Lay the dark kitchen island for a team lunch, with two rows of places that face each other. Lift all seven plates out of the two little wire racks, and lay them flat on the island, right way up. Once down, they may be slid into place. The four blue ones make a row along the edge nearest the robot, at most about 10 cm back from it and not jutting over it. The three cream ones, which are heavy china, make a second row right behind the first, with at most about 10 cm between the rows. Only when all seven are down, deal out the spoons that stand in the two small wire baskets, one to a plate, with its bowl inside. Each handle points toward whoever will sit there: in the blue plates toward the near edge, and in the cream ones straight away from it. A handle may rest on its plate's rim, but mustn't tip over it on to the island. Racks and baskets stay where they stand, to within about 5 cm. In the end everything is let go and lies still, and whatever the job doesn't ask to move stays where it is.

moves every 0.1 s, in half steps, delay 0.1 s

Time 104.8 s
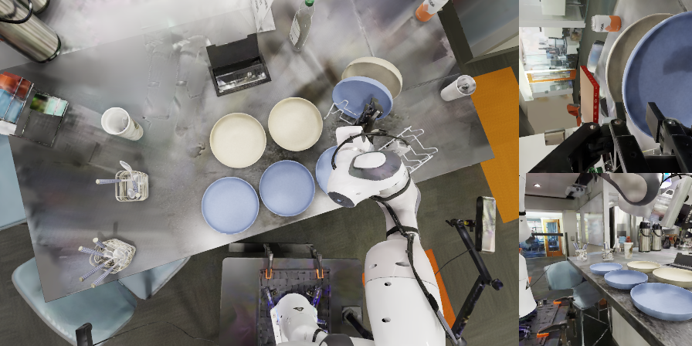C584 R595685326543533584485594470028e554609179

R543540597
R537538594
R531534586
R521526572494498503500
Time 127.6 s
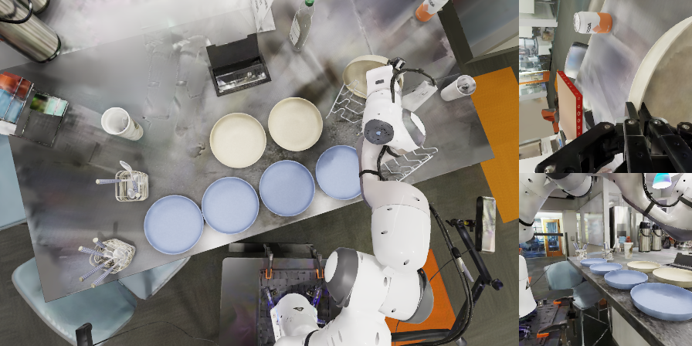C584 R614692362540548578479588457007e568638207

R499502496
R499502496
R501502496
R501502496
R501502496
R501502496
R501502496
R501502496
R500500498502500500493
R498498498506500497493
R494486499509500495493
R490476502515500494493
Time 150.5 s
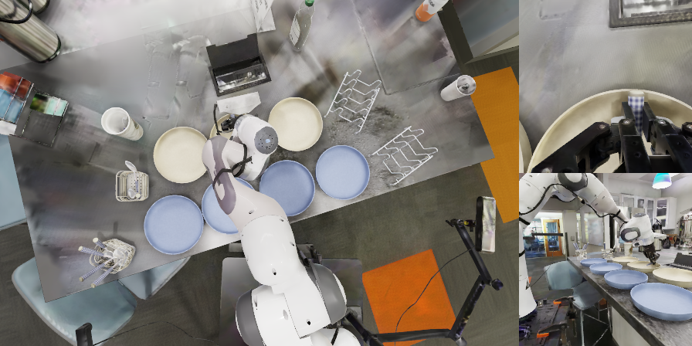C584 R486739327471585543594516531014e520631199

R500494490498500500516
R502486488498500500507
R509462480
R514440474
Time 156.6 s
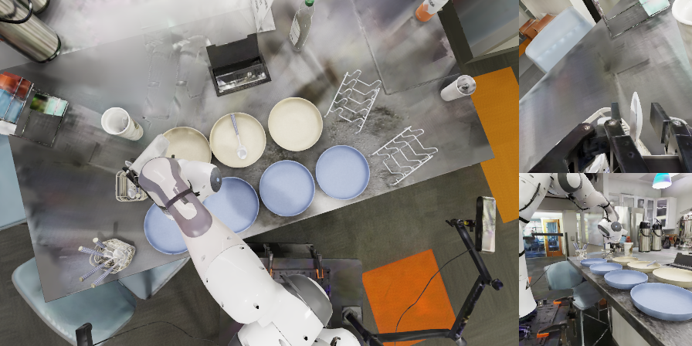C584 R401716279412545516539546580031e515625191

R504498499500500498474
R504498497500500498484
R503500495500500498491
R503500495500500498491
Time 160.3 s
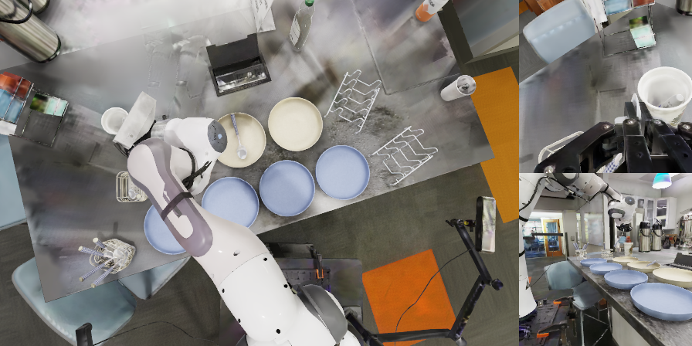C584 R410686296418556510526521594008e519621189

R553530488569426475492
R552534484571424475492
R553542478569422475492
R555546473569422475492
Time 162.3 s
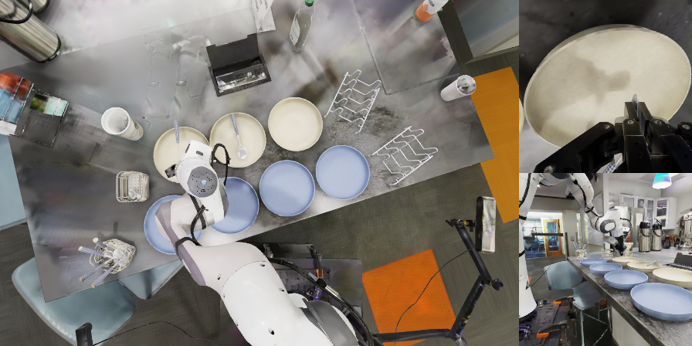C584 R441730283465590526414480452008e521616183

R497568509511484494492
R492554513508488499492
R488540516506490499492
R488530514504492499492
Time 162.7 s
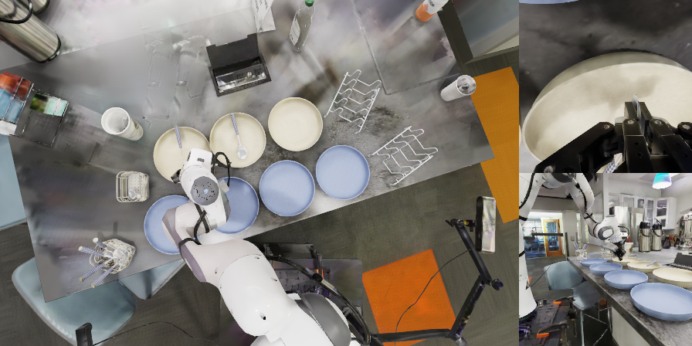C584 R443739281467590528417486446008e519618185

R488520516504492501492
R488512516504492501492
R488510516504492501492
R488510516504492501492
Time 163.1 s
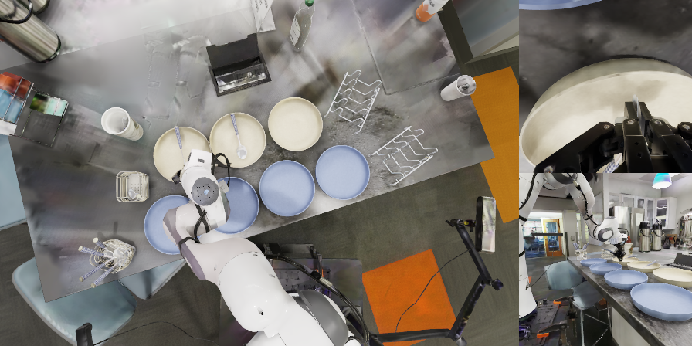C584 R443741281467590528417486446008e519619186

R488510516504492501492
R490510516502494502492
R492508515
R494504513
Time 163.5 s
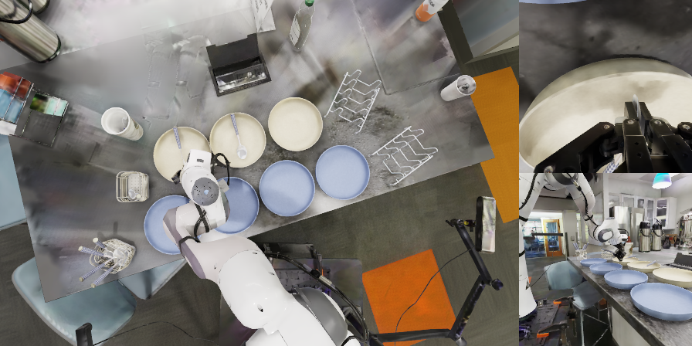C584 R442742282466590528419487443008e518620187

R495500509
R494498503
R496498499
R497498496
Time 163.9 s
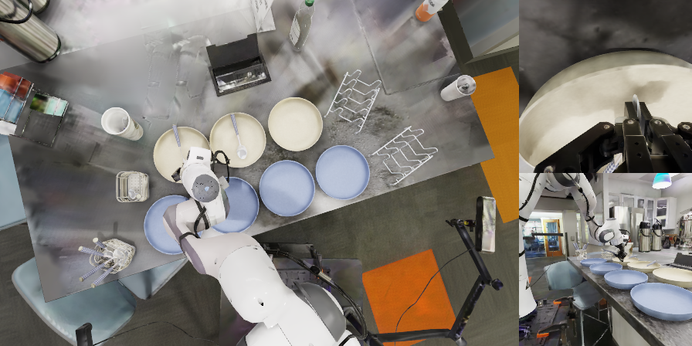C584 R442742284465589529419487442008e518621189

R501498494
R501498496
R501498496
R501498496
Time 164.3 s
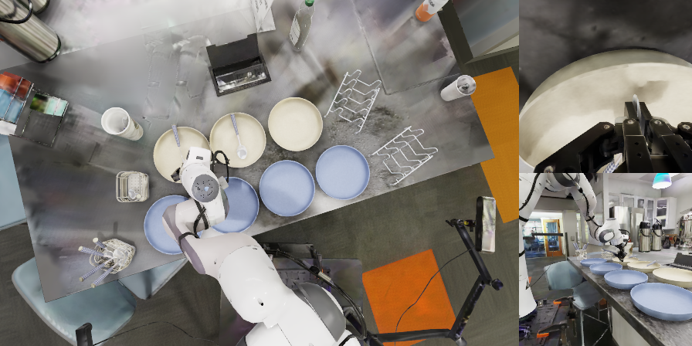C584 R441742284465589529419487443008e518621189

R501498496
R501498496
R501498496
R501498496500500498522
R501498496500500498522
R503490493500500498521
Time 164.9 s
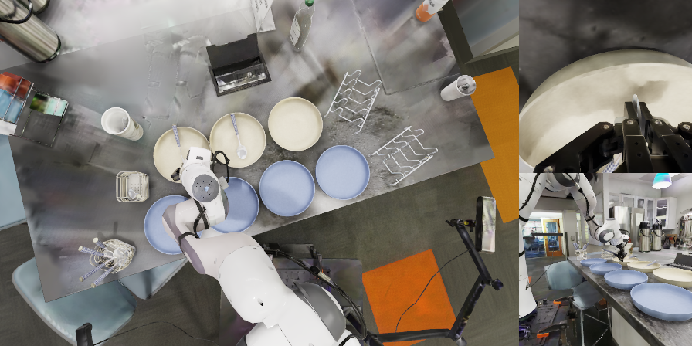C584 R441742283465589529419487443013e518621189

R507484495500500498511
R517458489
R524438486
R527420476482508503500
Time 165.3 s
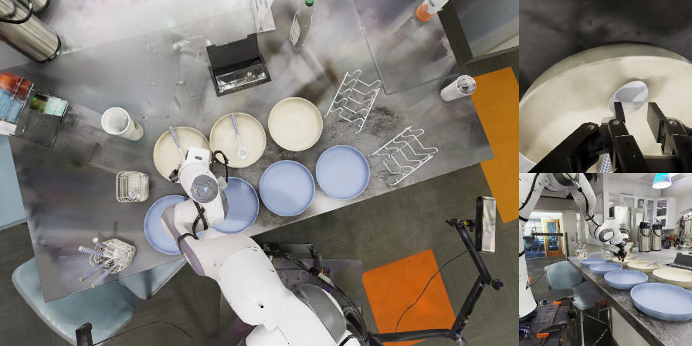C584 R440739284464589529419487442030e519620188

R527412467467516507500
R519418467449526514524
R506424471438532518524
R490438477430536519521
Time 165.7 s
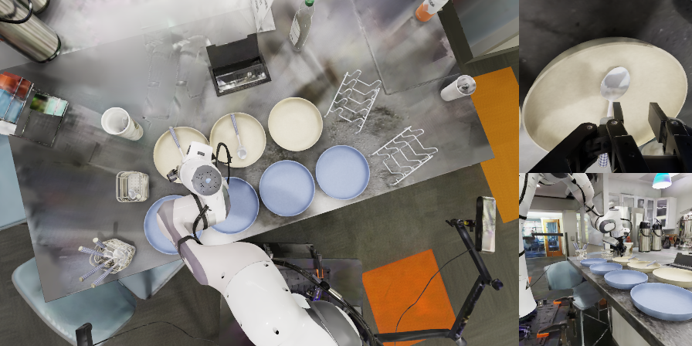C584 R442728280462591517417475451037e523615183

R481450485426538519511
R476460489424540518500
R471466494422540518500
R467474499420540516500
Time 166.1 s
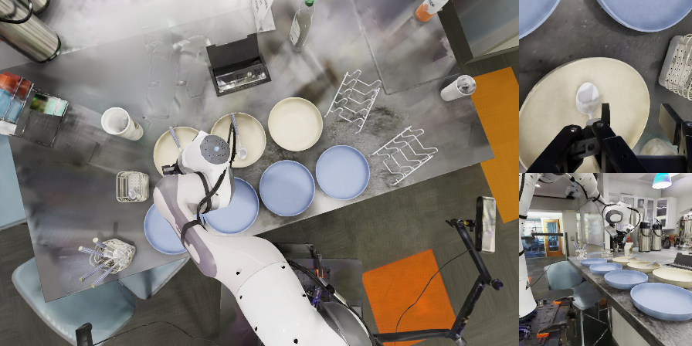C584 R440718275454588492414453479054e526615185

R466480503417538515500
R464482503415536513500
R462484506413534513500
R460486504411530514500
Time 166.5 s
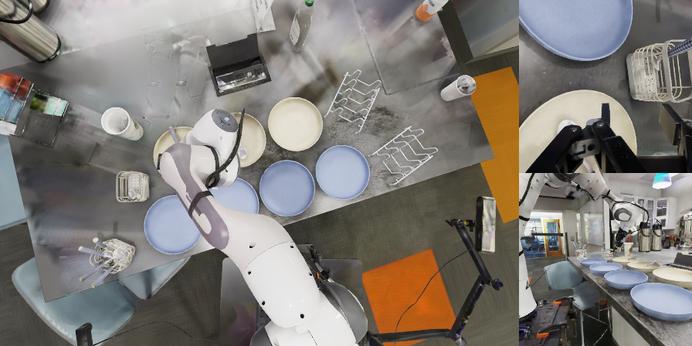C584 R435712271443575468419444514054e527621193

R458486502409528514500
R460492502417522513500
R462498502423516514500
R470504501441510509500
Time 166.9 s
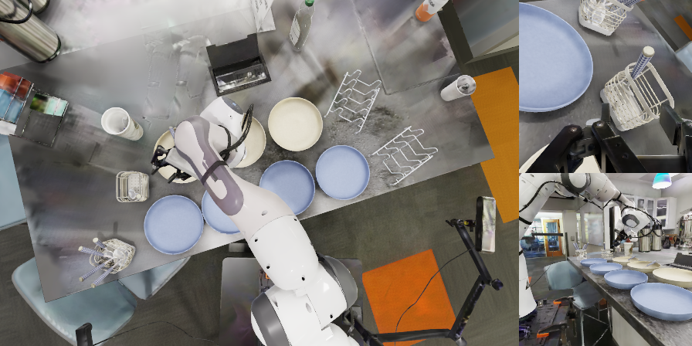C584 R429708268431552449427448545054e527631202

R476508502455506507500
R487508506470504501500
R497504509479504497500
R504502512485504494500
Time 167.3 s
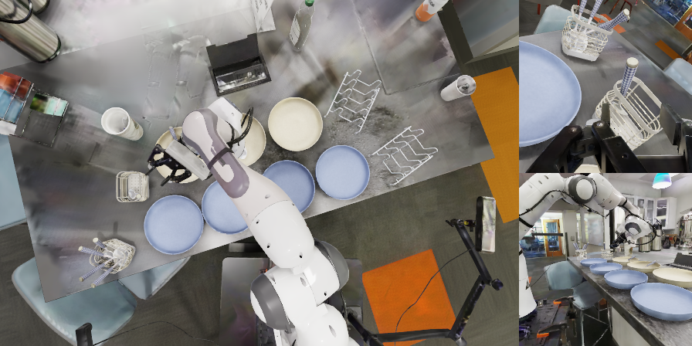C584 R424709267427537442432453556054e527639208

R508502511487504494500
R510504511489502494500
R511508508489502494500
R511510508491502493500
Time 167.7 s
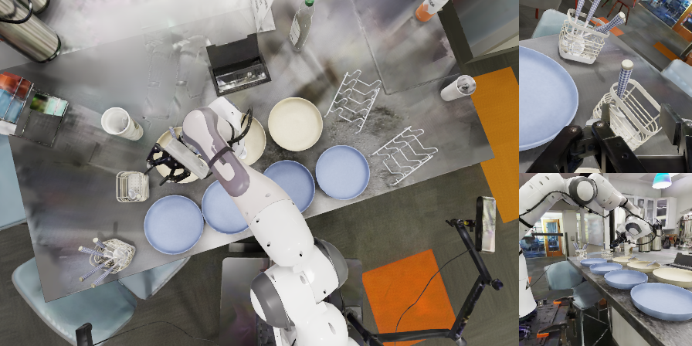C584 R424707267427535441432455558054e527640209

R509512507493500495500
R504510501
R502508500
R500504498
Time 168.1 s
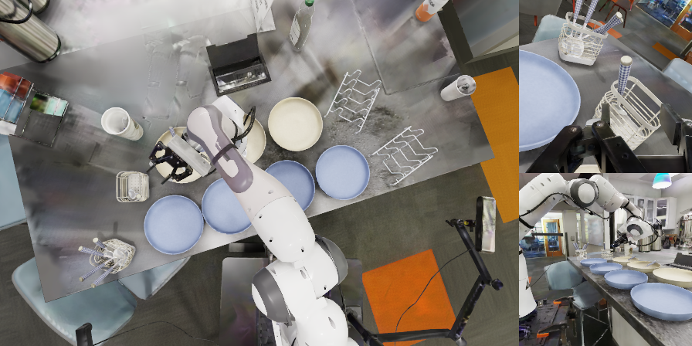C584 R425709268427533441432458560054e528642210

hold
hold
hold
hold
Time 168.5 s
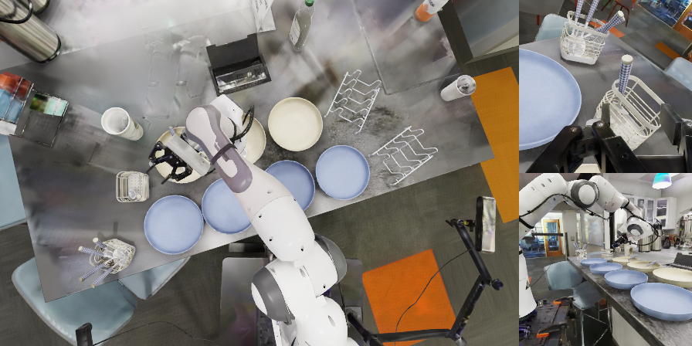C584 R425709268427534440431458560054e528643210

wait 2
R496500486
R490496477
R473496454502502500500
R459494433
R446506425
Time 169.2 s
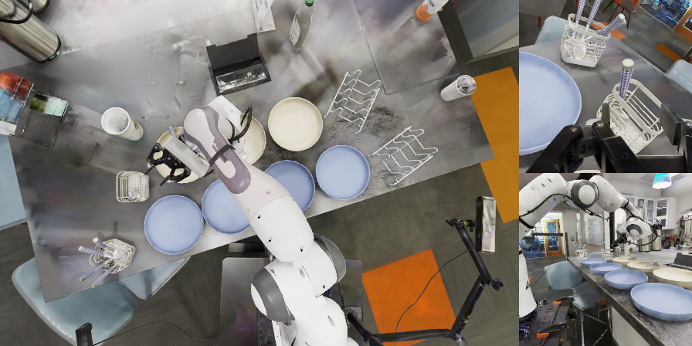C584 R423708266428534439431459559054e527642210

R436514427506506501500
R442520438506508501500
R450522449507508503500
R466518465505508503500
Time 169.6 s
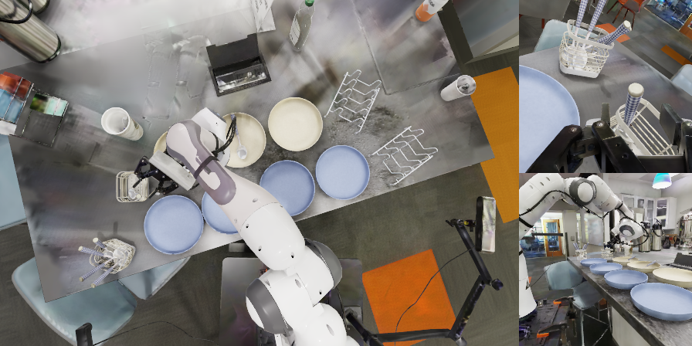C584 R414710256430535438429459558054e524639207

R476512475505508503500
R486508486505510503500
R489504492505510503500
R493502493505510503500
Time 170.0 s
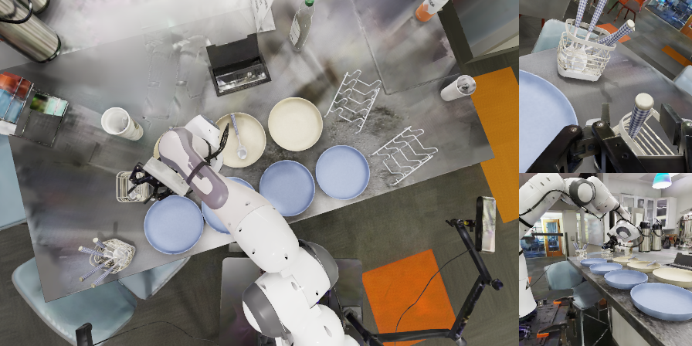C584 R410712252430534438429459558054e522639206

R495500495505508503500
R495500495504508501500
R495498497504508501500
R495498497504508501500
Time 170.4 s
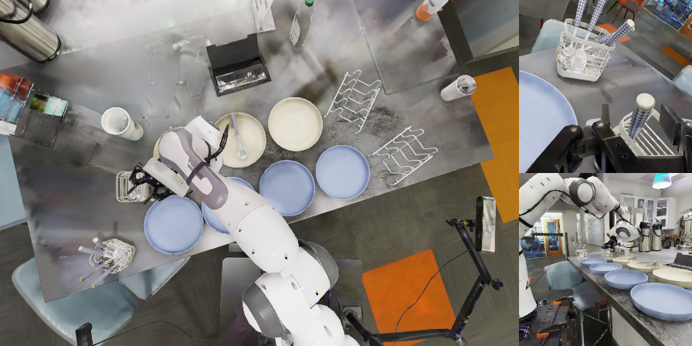C584 R409713252429534438430459558054e522638206

R499500492504506501500
R502506490502504500460
R504508489502502500460
R503510493500500498460
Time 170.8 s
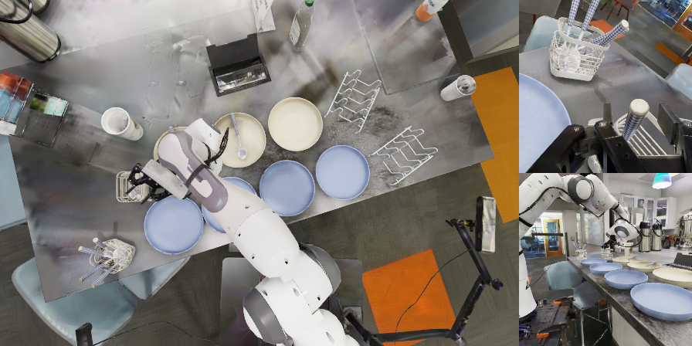C584 R409712252427535441432457559045e523636204

R504508499500500498460
R500504502500500500470
R499502504500500500480
R498500502500500500485
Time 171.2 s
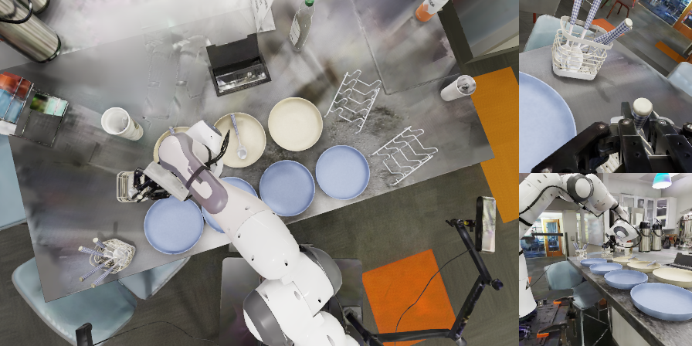C584 R409712251427535442432457559015e523635204

R498500502500500500485
R498500502500500500485
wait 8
R502492502
R504484501
R510464500
R518446499
R530416495
R541392490
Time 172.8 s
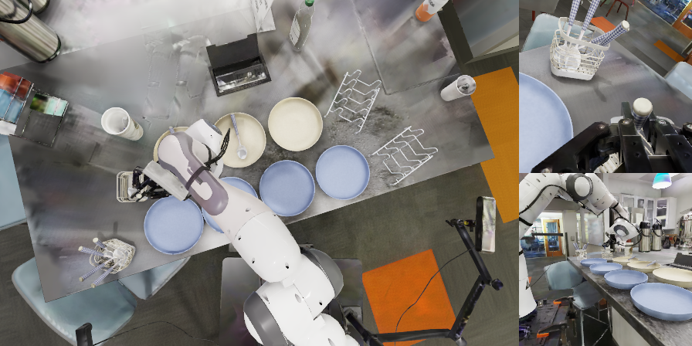C584 R409709252426536443432456559015e523633203

R556364483494498499490
R569344477494498499490
R596368481500500500490
R620400488509500503490
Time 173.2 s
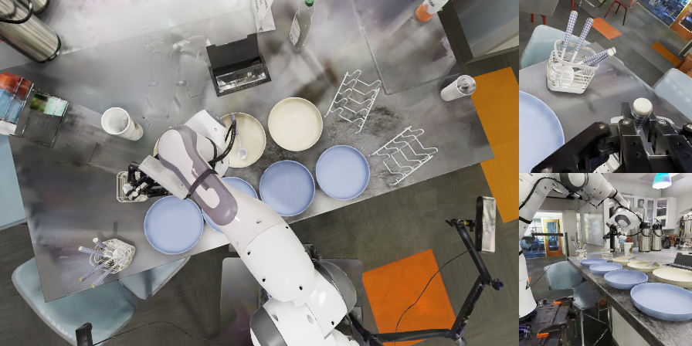C584 R414691254426536443433454558015e527626198

R655444493516500502490
R679474495525498502490
R697498494528496500490
R705510489532494497490
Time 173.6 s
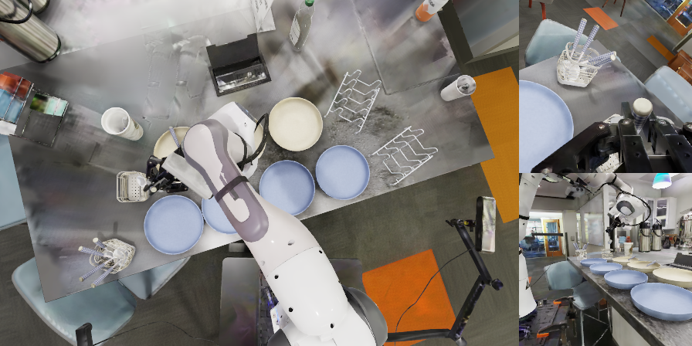C584 R434680258424541449435447554015e535616189

R705520481533492493490
R703526477535492491490
R700530472535490489490
R698534470537490488490
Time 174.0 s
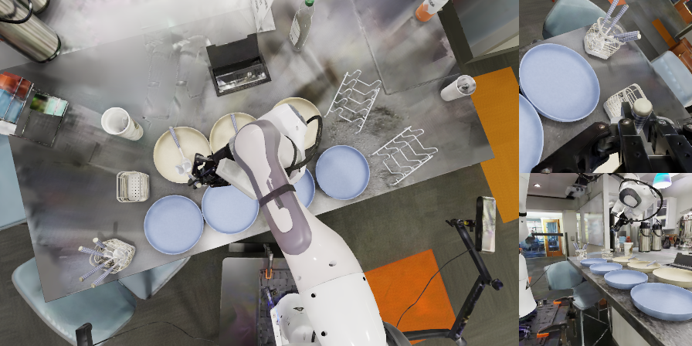C584 R463682262425551458434438543015e543609180

R696536470536490486490
R694540470536490484490
R692544471536492484490
R688548473538494482490
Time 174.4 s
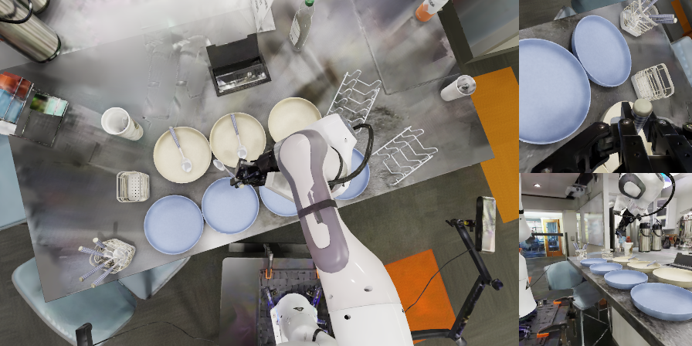C584 R493686263428562468430435529015e547604171

R687554478540494482490
R685558478541494480490
R683560478541494480490
R683562476541496480490
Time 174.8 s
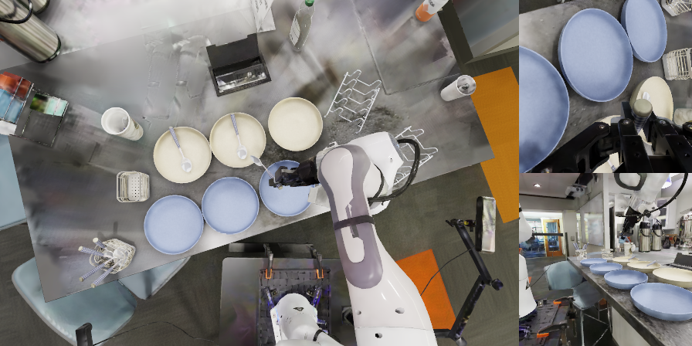C584 R521693263433572482426435515015e551602164

R681564477541496480490
R678566475541496478490
R676570475541496478490
R672572476539496478490
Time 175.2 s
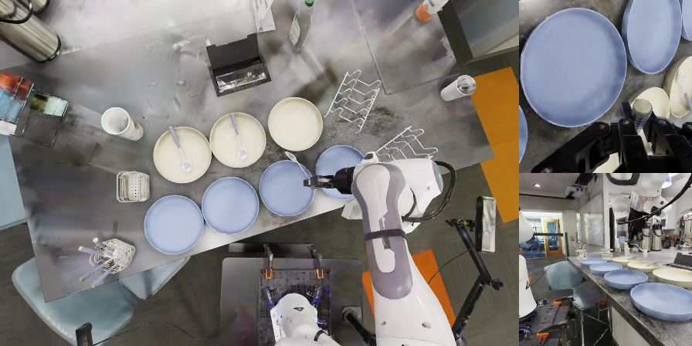C584 R549701264440580501420439502015e554601159

R668578474539496478490
R664580477541496478490
R653588481541498480490
R642596487542498482490
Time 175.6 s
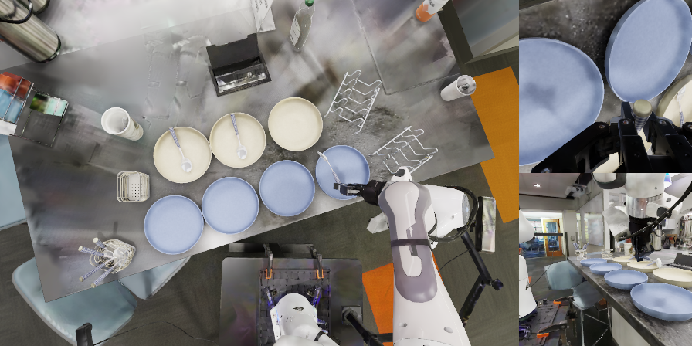C584 R577711262449584520414450491015e557601157

R602610491534498487490
R568620494526498488490
R532616497515496492490
R510606498505494495490
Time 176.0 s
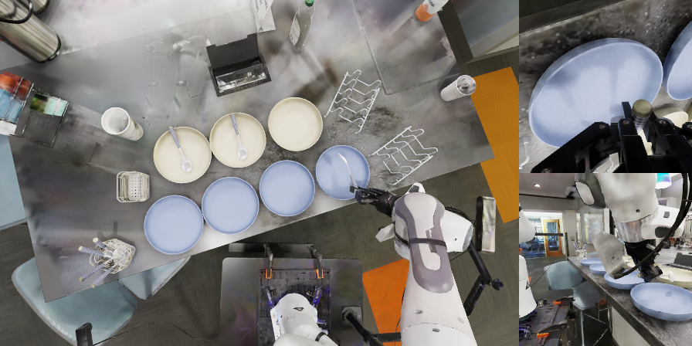C584 R594724261456582537410458484015e560602161

R500582500502494498490
R496562503
R495544507
R495532507
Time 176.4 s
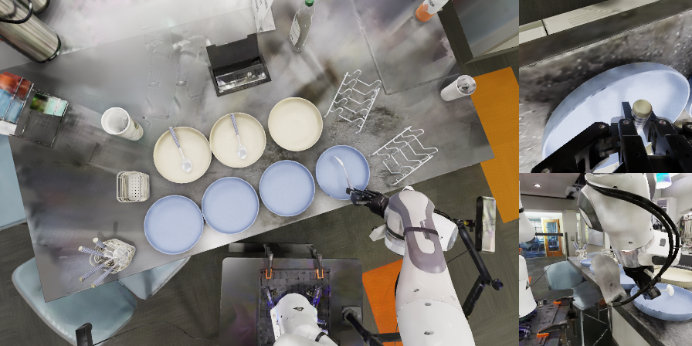C584 R595735260456582538410460483015e563605168

R495522509
R495518509
R495516509
R497516509
